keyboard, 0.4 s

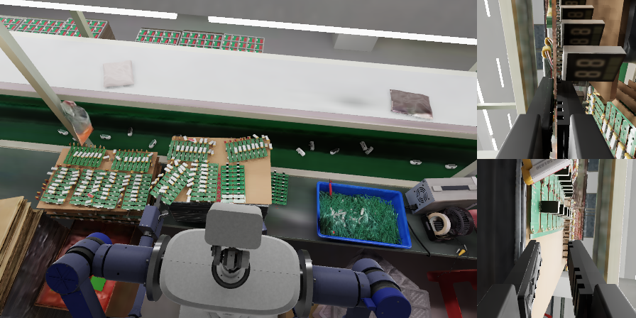R 68 1077 418, -30 19 94, -5 -98 18, 16. L -302 1082 461, 13 3 99, -1 100 -2, 2. Camera 1367, 2 85 52, 100 -3 0

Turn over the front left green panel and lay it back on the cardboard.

R> d52 r24 w25 i12 q17 j6 L> d1 r57 i4 e3 j22 x2
